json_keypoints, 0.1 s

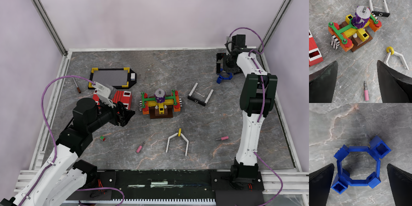R 546 -341 42, 50 -1 -87, -2 -100 0, 83. L 235 142 211, 72 -62 -32, -55 -78 28, 60. Camera -172 6 956, 50 3 -86, 1 -100 -3
{"right": {"points": [486.3, -339.7, 146.2, 547.3, -289.4, 42.3, 545.0, -392.7, 42.2]}, "left": {"points": [149.0, 216.7, 249.9, 212.9, 111.1, 222.5, 257.0, 173.6, 200.2]}}

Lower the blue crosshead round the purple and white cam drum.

{"right": {"points": [488.7, -338.3, 142.6, 549.7, -287.3, 38.8, 548.2, -390.8, 38.8]}, "left": {"points": [149.0, 216.7, 249.8, 212.9, 111.1, 222.4, 257.0, 173.6, 200.1]}}
